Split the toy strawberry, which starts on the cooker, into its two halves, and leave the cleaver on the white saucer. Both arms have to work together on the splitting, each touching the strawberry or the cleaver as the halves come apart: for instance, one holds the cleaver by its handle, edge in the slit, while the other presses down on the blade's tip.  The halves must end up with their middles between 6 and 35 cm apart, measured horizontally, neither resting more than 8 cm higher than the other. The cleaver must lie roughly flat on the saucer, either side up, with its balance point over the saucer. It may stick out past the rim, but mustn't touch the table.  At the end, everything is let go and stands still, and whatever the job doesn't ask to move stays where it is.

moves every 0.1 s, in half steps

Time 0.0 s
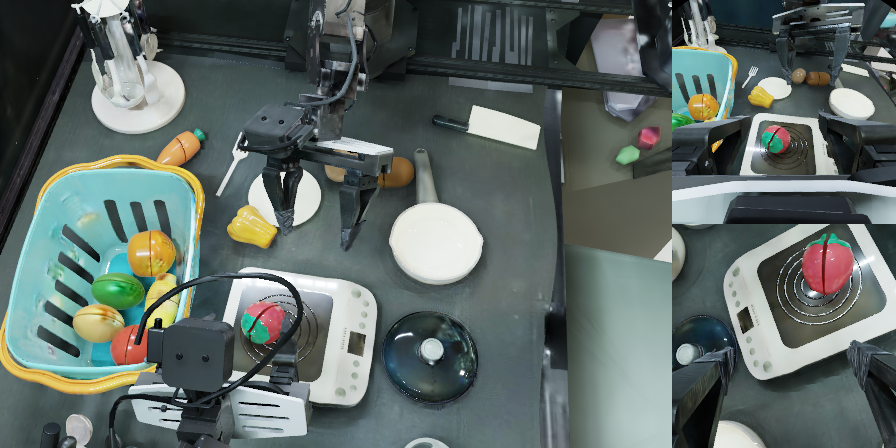C559 R496663339488570430416530545070 L482653313513539591401511509069

R498502496506508495500 L502496496502500500500
R493502493511518493500 L501492494506502501500
R490496479515532486500 L501484490510502503500
R491492471519542484500 L503478488512502503500
R491492469521548486500 L502472484517500504500
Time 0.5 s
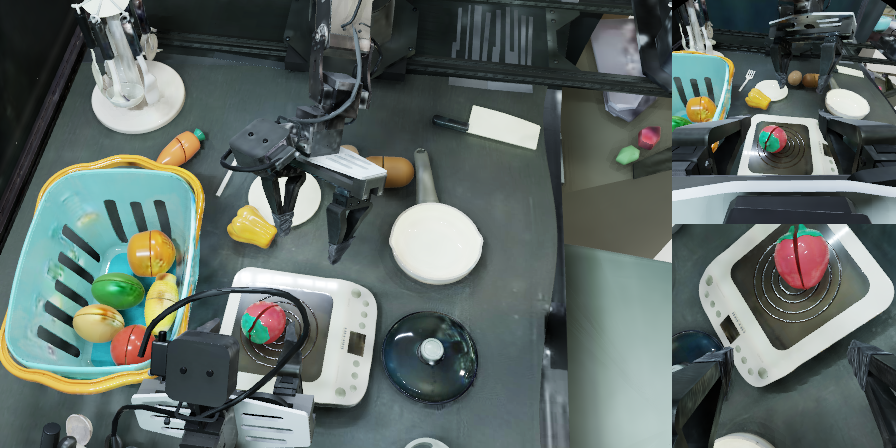C559 R493666337480580443430529565070 L483652311514535593401509512069

R489490467521552488500 L502470482519500504500
R489490467519554490500 L504464480520502504500
R491492469517556492500 L506464477523502506500
R489490471516556496500 L504462476525502508500
R489490471514556499500 L504464476525500508500
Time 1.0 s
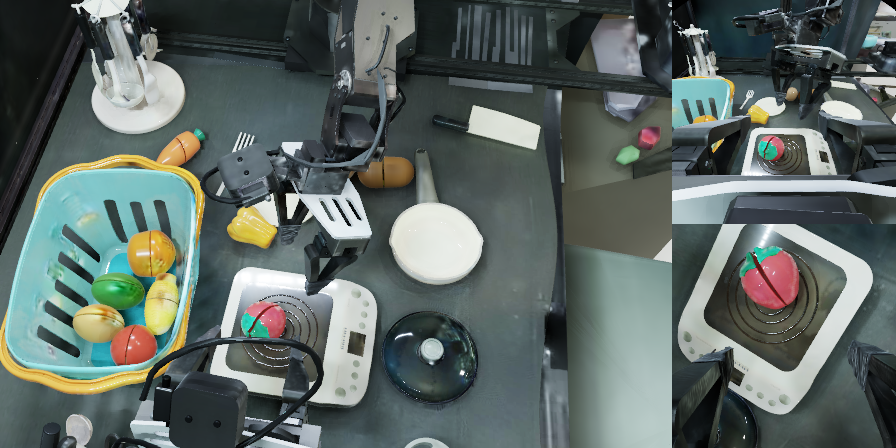C559 R490667333468589466463521590070 L485646306515523596401504515069

R487488471512558501500 L504462476525500508500
R489488471510558501500 L503464474523500508500
R491486473508558503500 L506466475523500508500
R491484473507558505500 L506468477521500508500
R491484475503560508500 L506472481519500506500
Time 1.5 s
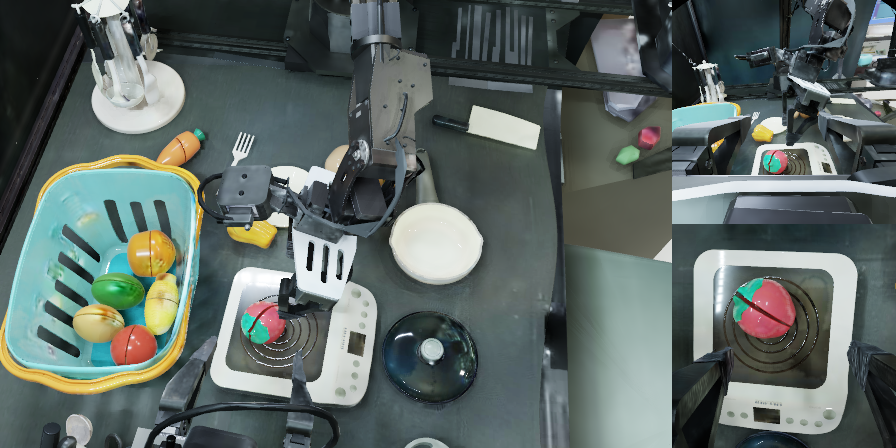C559 R487668328457590496512510599070 L485639301514507599401494515069

R491486475503558510500 L508476481517500504500
R491484475499556512500 L506478483515500505500
R492484477497556512500 L507482485515500505500
R494482480495552513500 L505482489513500505500
R494480480495546511500 L505486491510500503500
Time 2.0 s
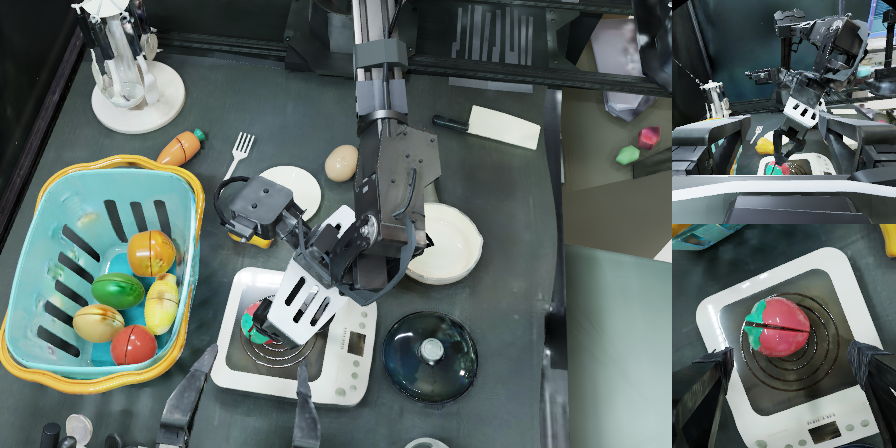C559 R486669324453587516551511586070 L487635298514498599402489514069

R494478484495534509500 L503490492506500503500
R495478488493526507500 L503492494
R493476495492516505500 L502496496
R493478495494508503500
R494476497494504503500
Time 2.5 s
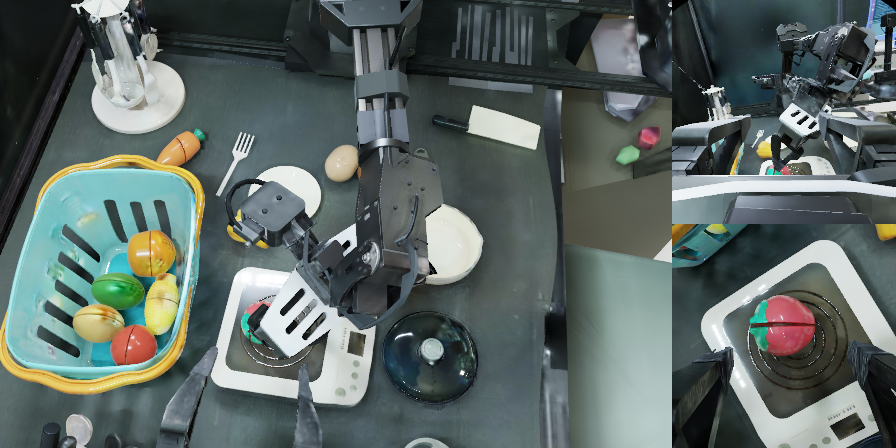C559 R486669322453586522561513578070 L487634297514496599402488513069

R494478497494504503500
R494478497494504503500
R494478499494502503500
R496478498
R496482498
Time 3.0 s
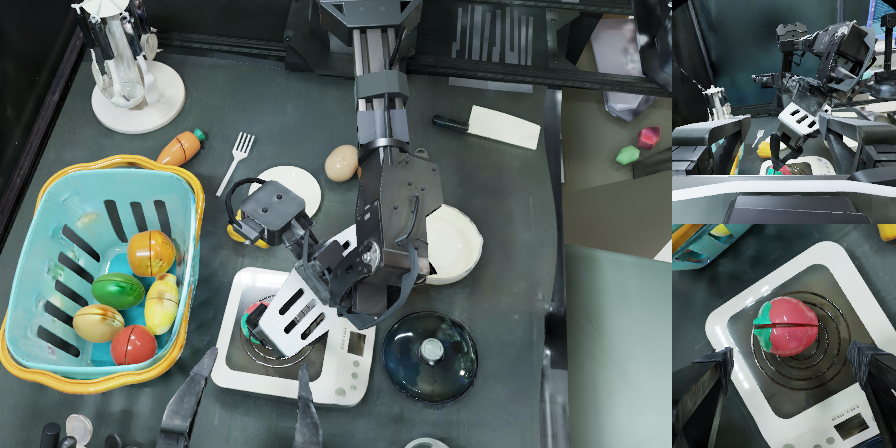C559 R485669322452585521561515578070 L487634297514496599402488513069

R498482500
R500486500
R500492500
hold
hold
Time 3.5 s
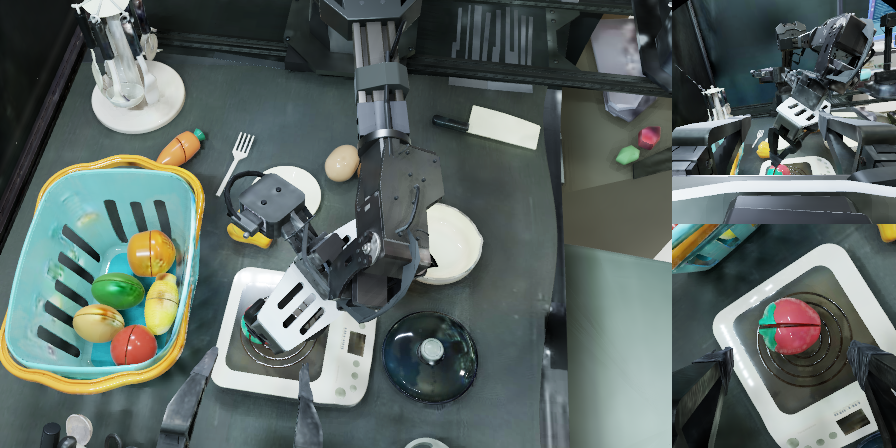C559 R485667322452585520561516577070 L487634297514496599402488513069

hold
R496524498
R490546497500502498500
R486560497
R482570500
R484564502
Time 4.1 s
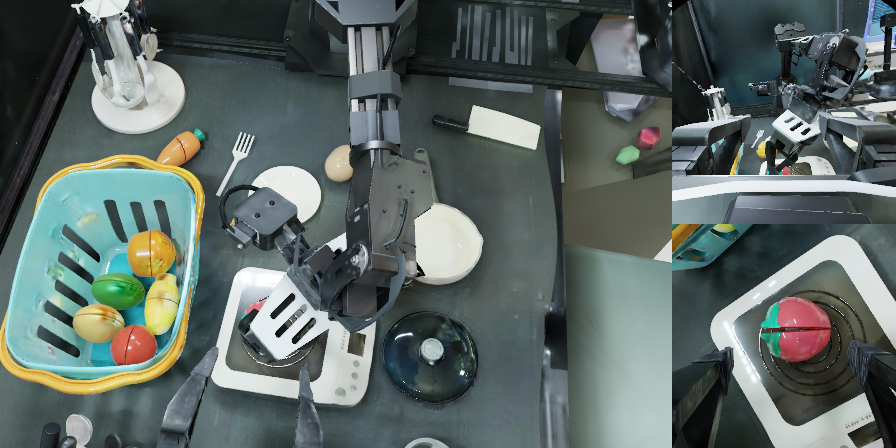C559 R483672321453586518562518577070 L487634297514496599402488514069

R490558503506500499500
R494542503
R500532504
R498524504
R498524504
R500522504
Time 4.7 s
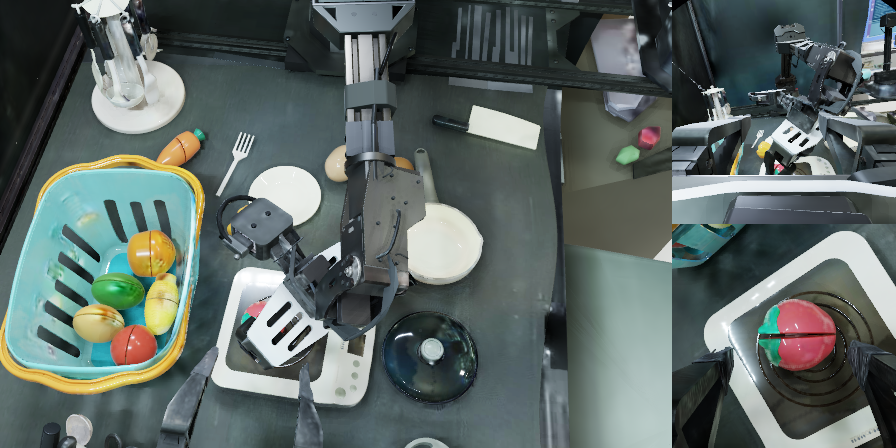C559 R482677321453586519562517577070 L487634297514496599402488514069

R500522504
R500516502
R500510502
R498504500
hold
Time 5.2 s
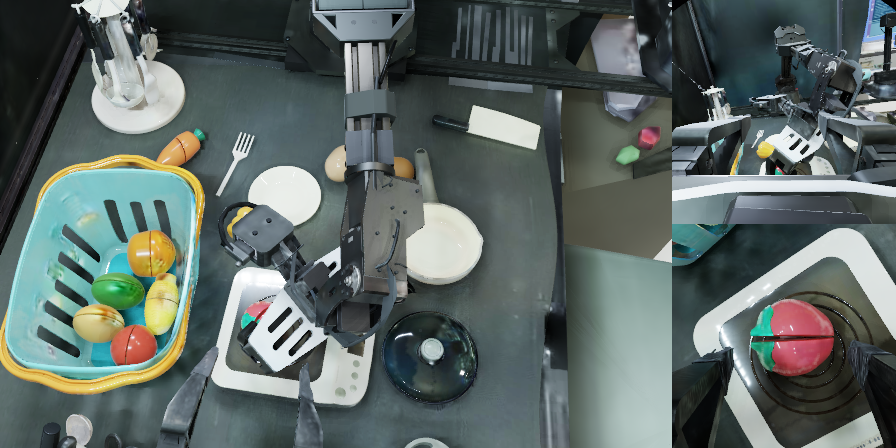C559 R482679321453586521562516577070 L487634297514496599402488514069

hold
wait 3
R498502500500500500490
R496504500500500500490
R496504502500500500490
R496502500500500500495
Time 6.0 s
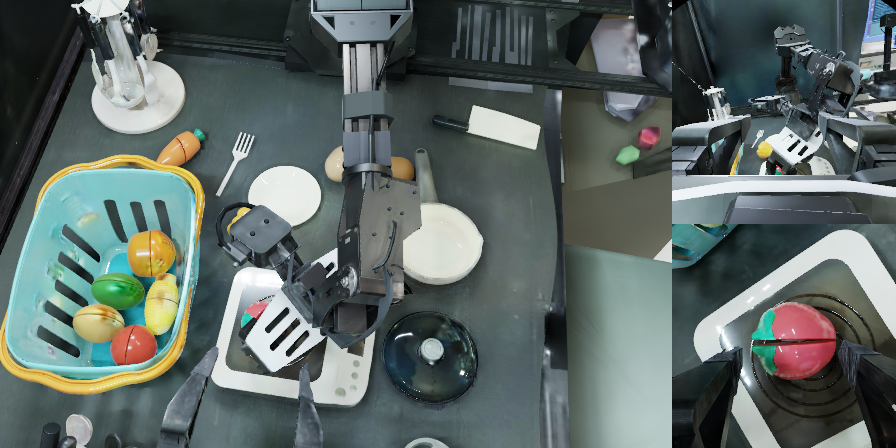C559 R482680321453586521562516577058 L487634297514496599402488514069

R500502502
hold
R500504504
hold
R500502502500500500460
R500502502500500500460
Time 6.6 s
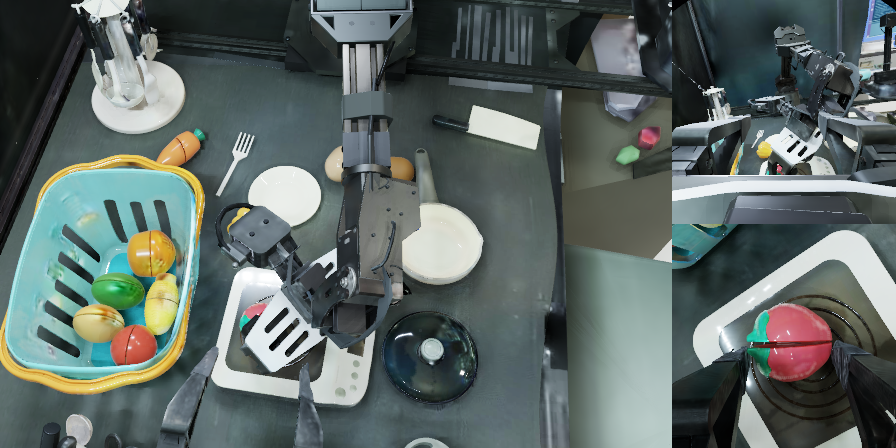C559 R482680321453586521562515577049 L487634297514496599402488514069

R500502502500500500460
R500502502500500500460
R502500500500500500460
R500500500500500500460
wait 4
R502488502502494498490 L510496495502504500500
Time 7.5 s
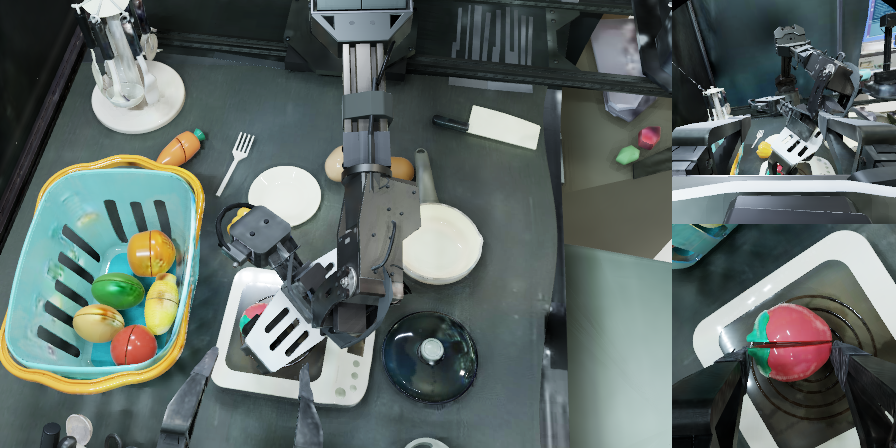C559 R482680321453586521562515577048 L487634297514496599402487514069

R502474500502488496490 L519492492504508502500
R504478502505474491490 L535494485504512502500
R506476497505464487490 L548498479504516502500
R508474495503452486490 L529520489496512498500
R508474495502446484490 L500542504488502497500
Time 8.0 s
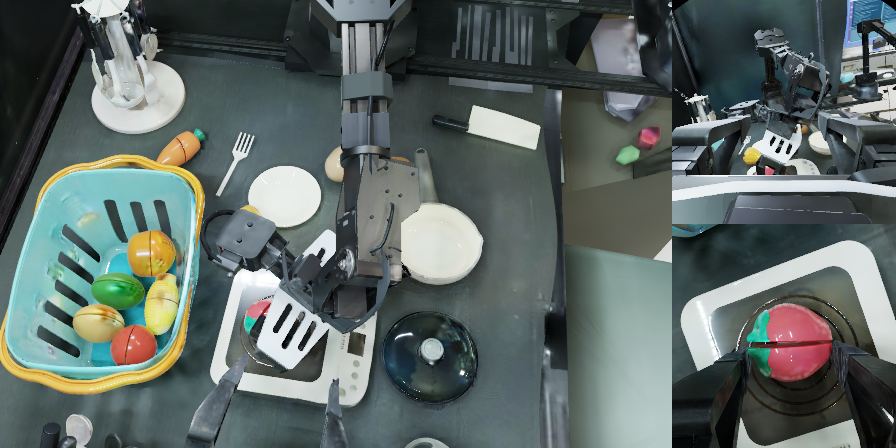C559 R483679322455588515541505591048 L493634294522495597403486521069

R512478495502440484490 L478554518483494496500
R510478495500438484490 L468560523481492496500
R512480495498438484490 L470560525481492494500
R510480495499438486490 L473552529481492496500
R510482495497436490490 L483550534481496496500
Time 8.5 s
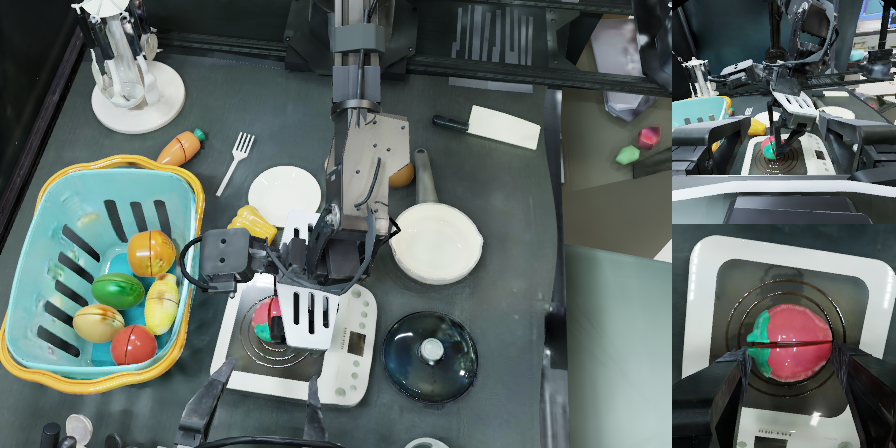C559 R485678323463593501499498600048 L489646298518508598402492519069

R511482493493436491490 L485552534481498496500
R513480493491436493490 L489554535481500496500
R511482493491438495490 L495554535482500498500
R513480493490436499490 L504556536480502498500
R511482493490436499490 L508554537480504498500
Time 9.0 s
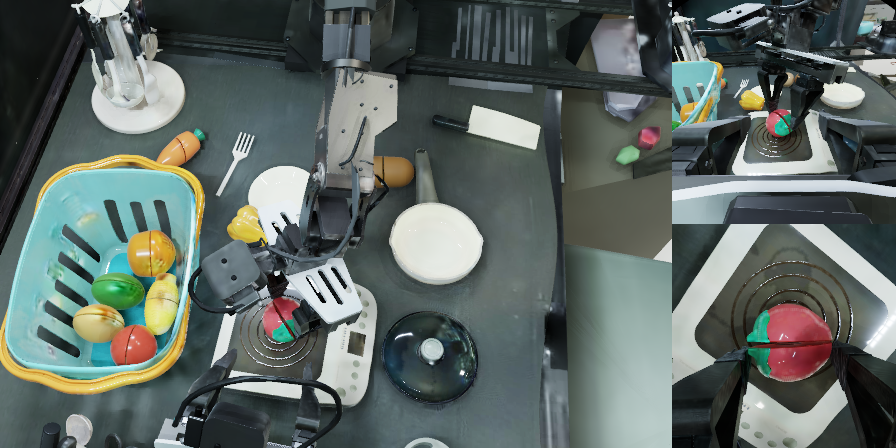C559 R488678323472594481445500584048 L487661306518524595402498519069

R511484493488436503490 L515552535482508500500
R511484493486438503490 L519550532484508502500
R513482493483438508490 L519542530488506501500
R513482493481440510490 L517538530490506501500
R511482491481446512490 L517528528492506501500
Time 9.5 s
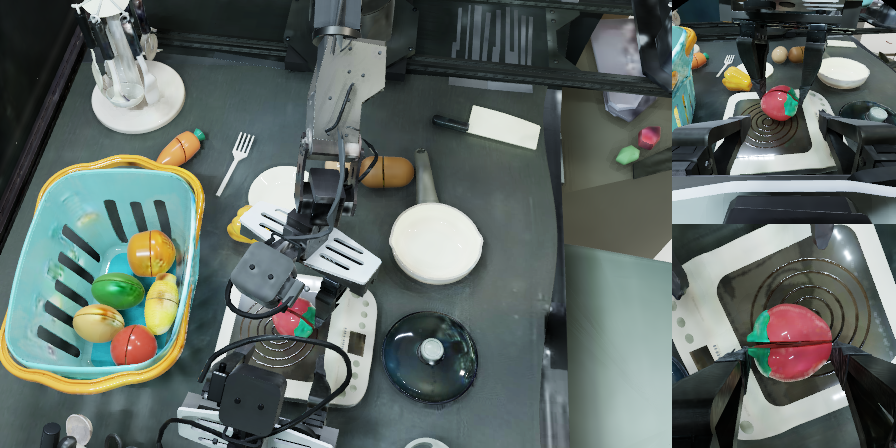C559 R491677323481591463412501547048 L490672312522536591403500523069

R511484493483450512490 L513522529496504500500
R509482489485462510490 L511514527
R507484491487472507490 L511508525
R503486492490484505490 L508500519
R501486492494494501490 L506498518
